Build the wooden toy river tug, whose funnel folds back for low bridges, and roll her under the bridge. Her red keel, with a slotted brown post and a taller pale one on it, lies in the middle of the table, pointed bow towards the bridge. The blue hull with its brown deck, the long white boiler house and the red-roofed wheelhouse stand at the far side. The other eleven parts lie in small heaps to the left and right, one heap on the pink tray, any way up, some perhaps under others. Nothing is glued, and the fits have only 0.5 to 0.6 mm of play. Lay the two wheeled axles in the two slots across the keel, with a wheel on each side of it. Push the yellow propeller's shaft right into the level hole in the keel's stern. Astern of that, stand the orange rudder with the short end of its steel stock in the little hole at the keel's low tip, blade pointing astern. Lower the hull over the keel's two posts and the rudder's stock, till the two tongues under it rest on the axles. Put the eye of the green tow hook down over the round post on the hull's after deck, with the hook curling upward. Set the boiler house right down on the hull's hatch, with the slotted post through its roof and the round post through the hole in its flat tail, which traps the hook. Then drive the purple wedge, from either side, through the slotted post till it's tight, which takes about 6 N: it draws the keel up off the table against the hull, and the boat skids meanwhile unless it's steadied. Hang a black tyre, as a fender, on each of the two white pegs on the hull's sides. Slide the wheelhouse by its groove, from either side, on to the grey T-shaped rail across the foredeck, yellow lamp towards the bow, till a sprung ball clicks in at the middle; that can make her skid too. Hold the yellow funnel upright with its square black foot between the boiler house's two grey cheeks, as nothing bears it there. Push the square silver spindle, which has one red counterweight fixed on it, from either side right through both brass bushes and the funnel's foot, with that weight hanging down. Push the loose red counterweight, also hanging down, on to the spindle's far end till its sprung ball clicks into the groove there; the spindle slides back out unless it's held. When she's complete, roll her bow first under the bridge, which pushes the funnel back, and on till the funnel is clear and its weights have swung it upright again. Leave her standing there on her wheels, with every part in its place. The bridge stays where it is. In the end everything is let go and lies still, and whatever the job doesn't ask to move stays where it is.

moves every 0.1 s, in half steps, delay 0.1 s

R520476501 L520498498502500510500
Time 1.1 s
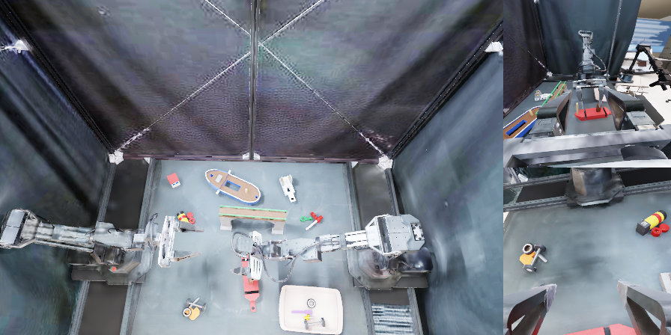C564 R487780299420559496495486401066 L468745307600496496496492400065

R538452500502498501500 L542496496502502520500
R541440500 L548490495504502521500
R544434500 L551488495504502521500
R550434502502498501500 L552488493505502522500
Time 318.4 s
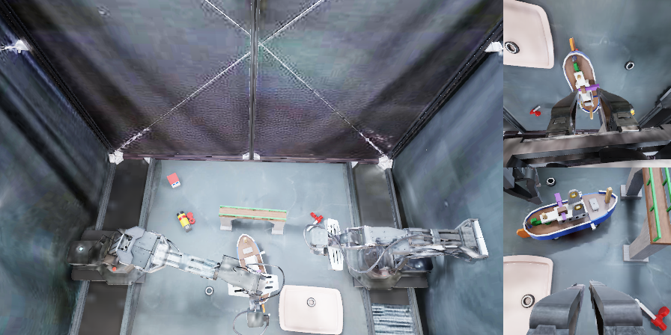C564 R552765304442581500497497400004 L508783280498600508401499490036

L518526494502484501500
L515522494502488501500
L514520496502488501500
L514522496502490501500
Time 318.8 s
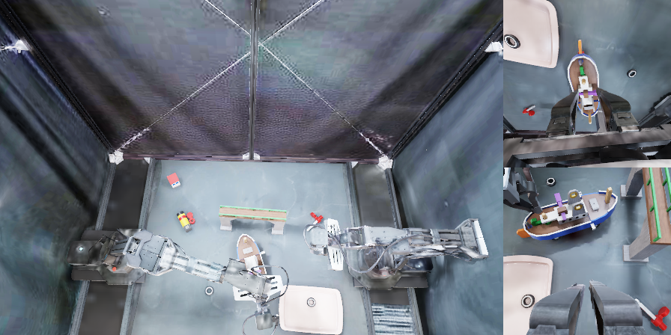C564 R552765304442581500497497400004 L511786279497600509402498479036

L514522496502490501500
L511520496502492501500
L507514501
L504510501
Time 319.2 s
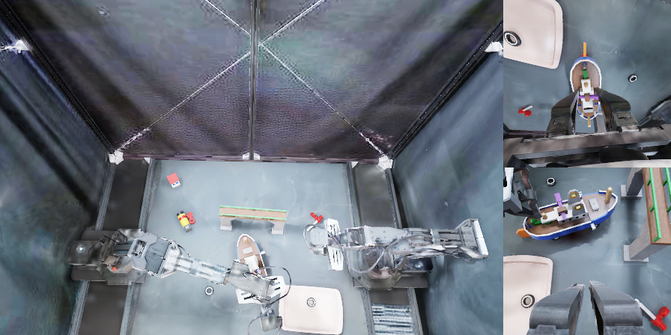C564 R552765304442581500497497400004 L513788278496600509403498474036

L503510500
L502510501
L502508501
L502508501
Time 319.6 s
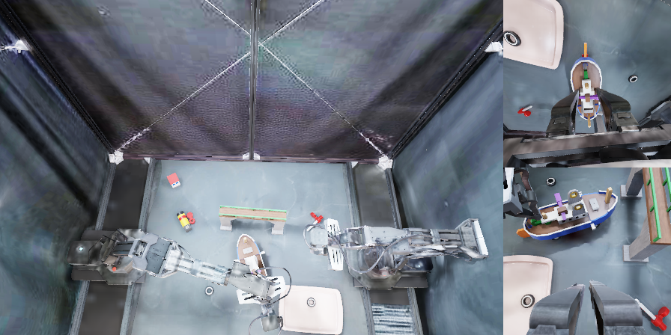C564 R552765304442581500497497400004 L513789278496600509404498474036

L503504503
hold
hold
hold
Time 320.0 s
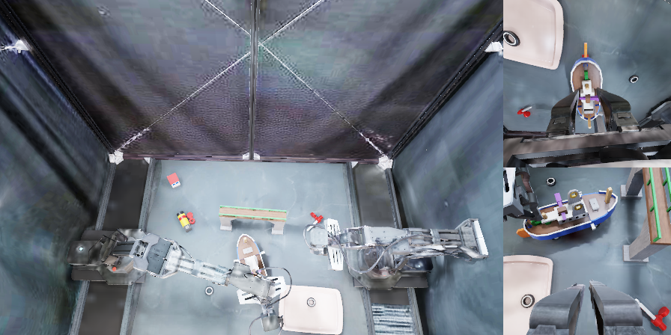C564 R552765304442581500497497400004 L513789278495599509404498474036

hold
L499512502
L497524503
L496522505
L493524505
L493526505
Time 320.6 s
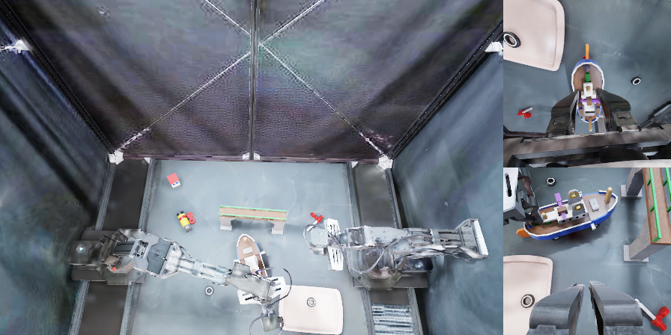C564 R552765304442581500497497400004 L514791278497600509403499474036

L493526505
L493522505
L493520505
L495522506
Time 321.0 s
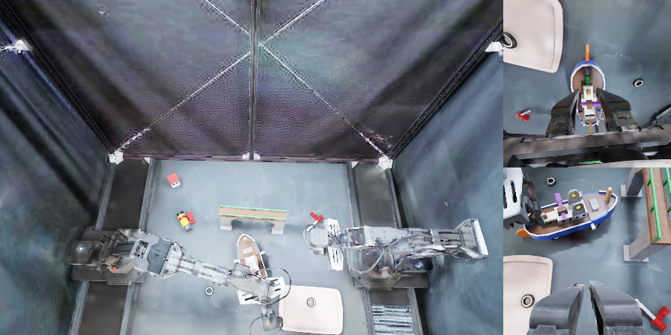C564 R552765304442581500497497400004 L514794278497600509403499474036

L492524507
L494522508
L495516506
L495510506
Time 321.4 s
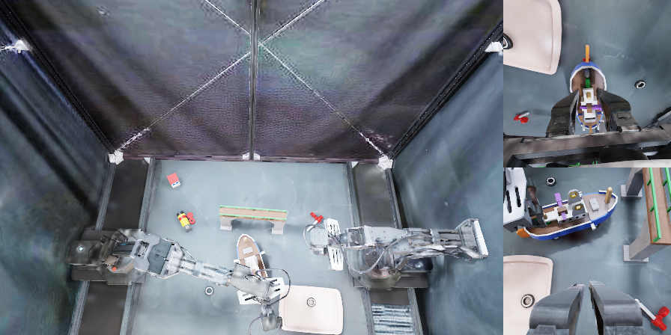C564 R552765304442581500497497400004 L514797278497600509403499474036

L495506506
L495506506
L495506506
L493506505
L495504503
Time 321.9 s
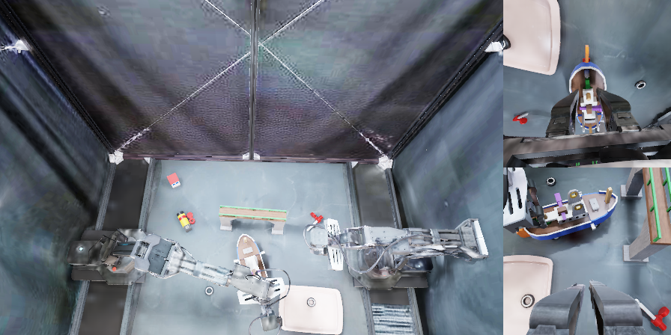C564 R552765304442581500497497400004 L513798278496600509403498474036

hold
hold
hold
L502498501500498500463
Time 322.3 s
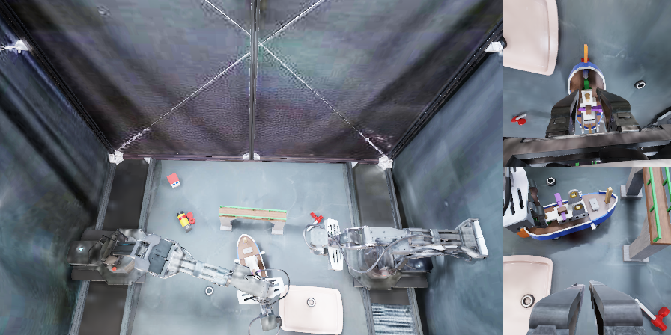C564 R552765304442581500497497400004 L513798278495599509403498474036

L502498501500498500463
L502498501500500500478
L502498501498500499479
L502500501500500500479
L496498499500502500490
L493498497500506500490
L488500493500512500490
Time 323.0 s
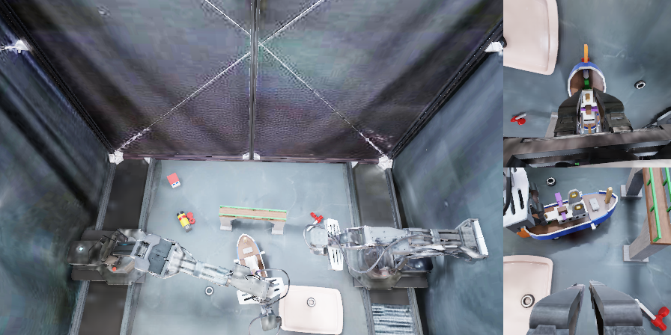C564 R552765304442581500497497400004 L513798278495599509404498474022

L483500486500518500490
L474500479500526500490
L468500469500532500490
L474500471500526500490
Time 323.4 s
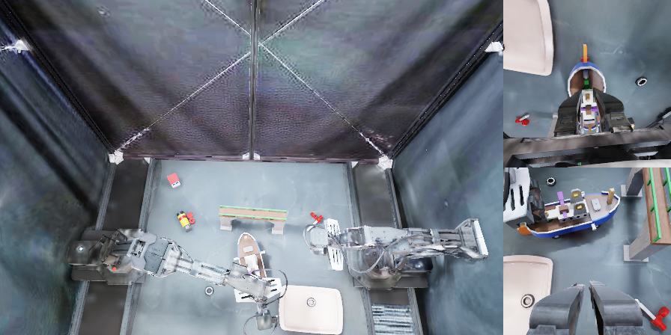C564 R552765304442581500497497400004 L511798278497599510402499482022

L473500470499524502490
L472500467499524502490
L472500467499522502490
L472500467499520502490
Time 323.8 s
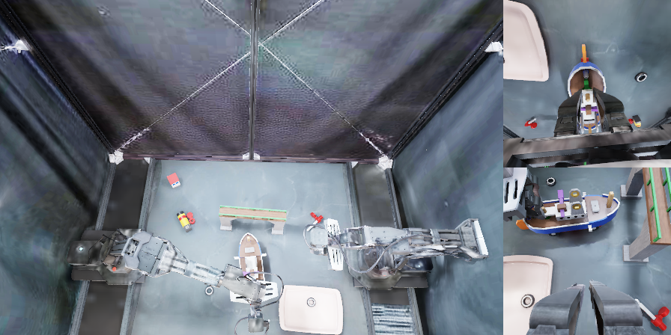C564 R552765304442581500497497400004 L508798277499599510400499493022

L474500469499520502490
L474500469500520503490
L475500470500518503490
L477500471499516502490
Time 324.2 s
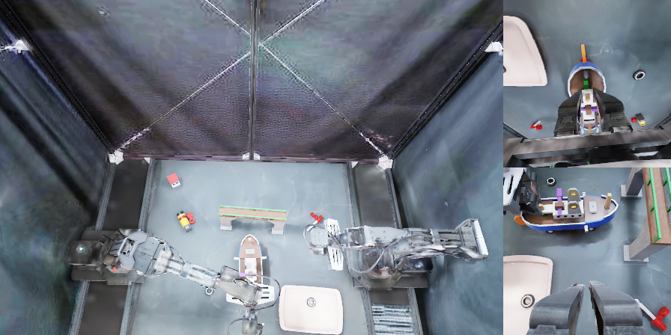C564 R552765304442581500497497400004 L506798275499599510400499501022

L479498472499516502490
L480500474499514502490
L483500476499510502490
L486500476499508502490
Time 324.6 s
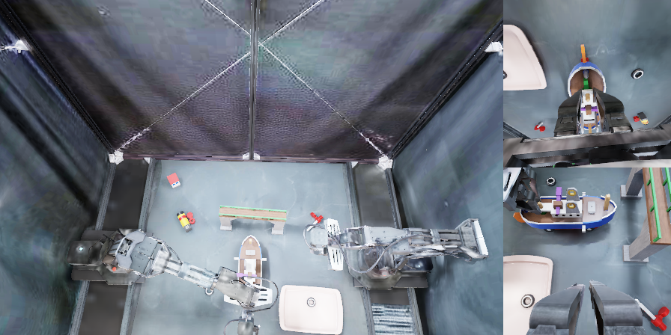C564 R552765304442581500497497400004 L504798274500599510400499506022

L486500479499506502490
L488500477499506502490
L489500478499506502490
L490500484
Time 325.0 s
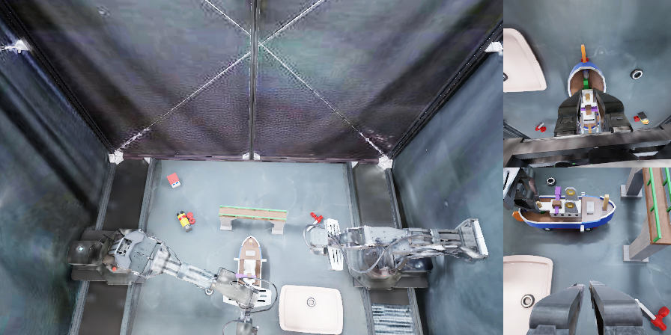C564 R552765304442581500497497400004 L504798273500599510400499507022

L493500489
L496500492
hold
hold
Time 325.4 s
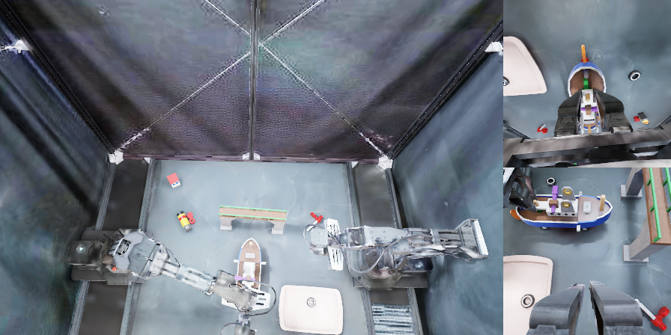C564 R552765304442581500497497400004 L503798272500599510400499509022

hold
hold
L502500501500500500515
L502500501500500500515
L502500501500500500512
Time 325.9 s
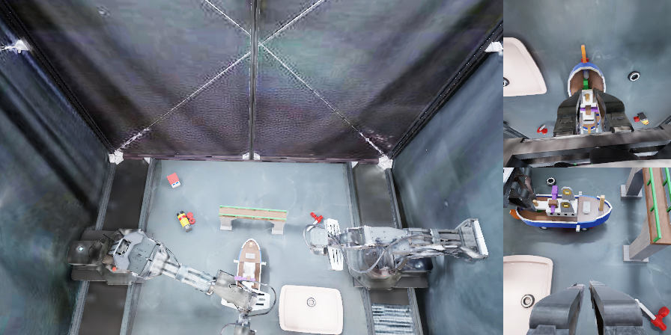C564 R552765304442581500497497400004 L502798271499600509400498510028

L506500512
L509500518
L507498516
L507498513
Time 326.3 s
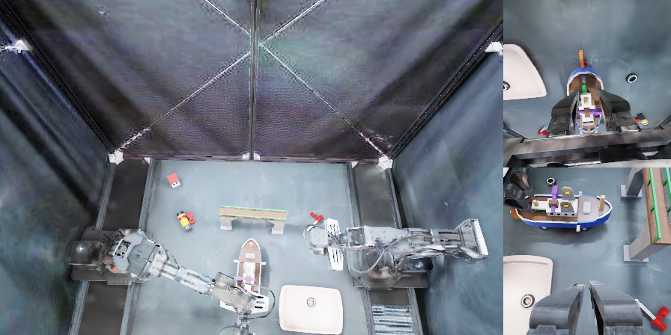C564 R552765304442581500497497400004 L502798269499600509401498511035

L507490511
L503482505
L503466500
L507450495
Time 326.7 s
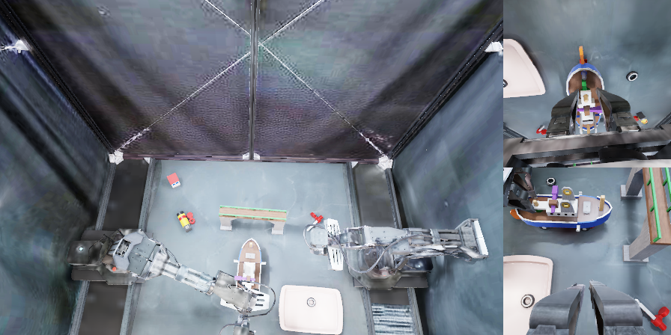C564 R552765304442581500497497400004 L502798271498599510400497509035

L506438492
L506432492
L505450491
L503468493
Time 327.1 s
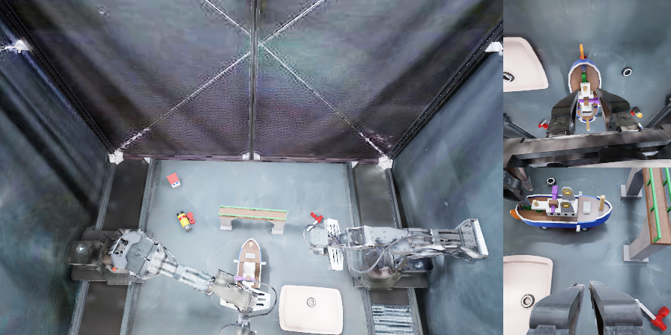C564 R552765304442581500497497400004 L502791271497599511400497509035

L505482494
L505484494
L505484494
L503486493
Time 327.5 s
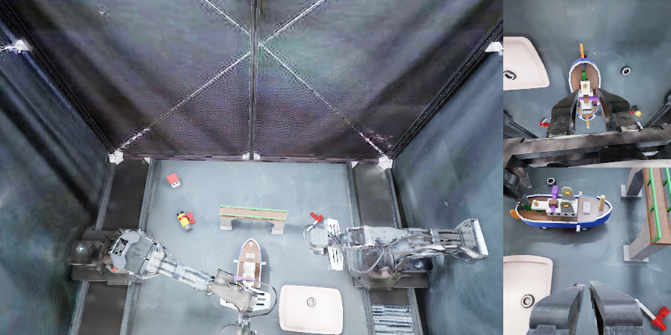C564 R552765304442581500497497400004 L502789271498599510400497509035

L504488495
L503492497
L500496497
hold
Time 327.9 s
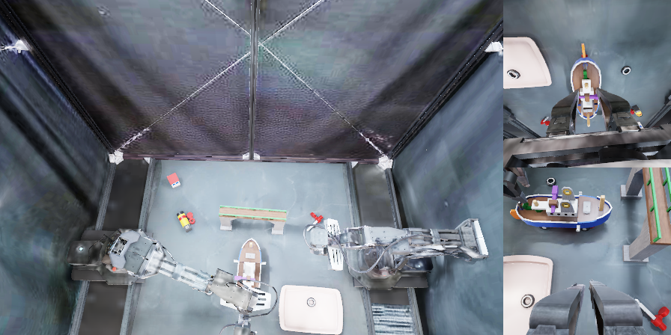C564 R552765304442581500497497400004 L503787271499600510400498509035

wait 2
L471484505501494498500
L440466513503486497500
L422460517501482496500
L421468518502482494500
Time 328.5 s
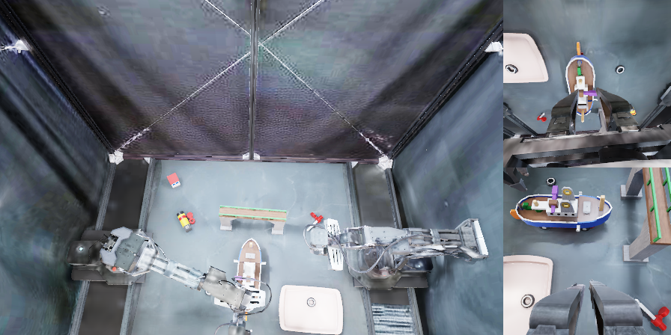C564 R552765304442581500497497400004 L497782272501600510400500504035

L428478516501482496500
L425494514503478497518
L419508514504474498518
L432514512506478499510
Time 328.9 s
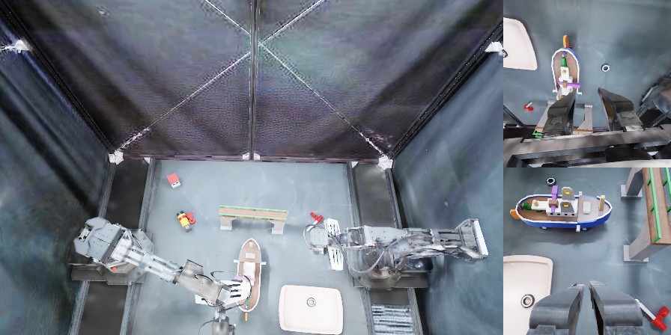C564 R552765304442581500497497400004 L484777275504599510401505491048

L440538508507478503500
L444562506509474508500
L455562505509478508500
L465572502512480510500
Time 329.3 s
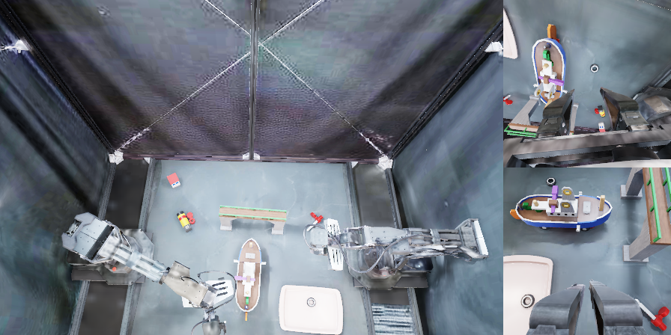C564 R552765304442581500497497400004 L474781275502599512403505476053

L473580501513482513500
L477586502514482514500
L482570503511488514500
L487562503511492512500
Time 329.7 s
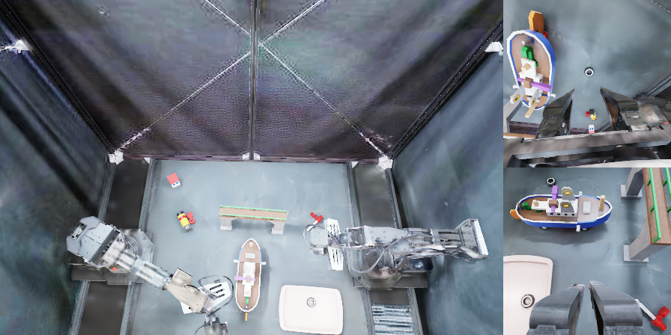C564 R552765304442581500497497400004 L471790275496599517406502466053

L489558504511492512500
L491556505510492510500
L492550504508494509500
L495544503507496508500
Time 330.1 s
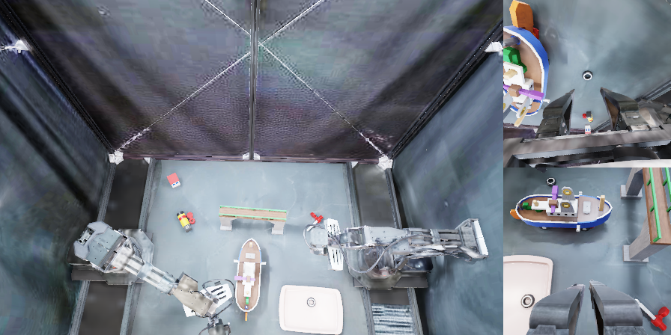C564 R552765304442581500497497400004 L470797274492598520408500462053

L495540503508496506500
L493538502508496506500
L493536502507496508500
L495536503507494508500
